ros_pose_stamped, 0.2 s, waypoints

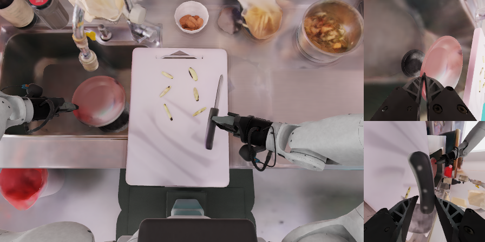R 301 -74 120, 34 81 -48, 17 46 87, 37. L 376 386 -11, 27 -51 -82, 20 -80 57, 3. Camera 140 11 861, 21 1 -98, 1 -100 -1
right_pose: {position: {x: 0.3007, y: -0.0739, z: 0.1195}, orientation: {x: 0.159, y: 0.847, z: 0.497, w: 0.104}}
right_gripper: {position: 0.0367}
left_pose: {position: {x: 0.3764, y: 0.3856, z: -0.0106}, orientation: {x: 0.943, y: 0.139, z: 0.100, w: 0.287}}
left_gripper: {position: 0.0034}

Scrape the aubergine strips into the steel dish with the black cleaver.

right_pose: {position: {x: 0.2912, y: -0.0770, z: 0.1125}, orientation: {x: 0.126, y: 0.836, z: 0.524, w: 0.102}}
right_gripper: {position: 0.0000}
left_gripper: {position: 0.0000}
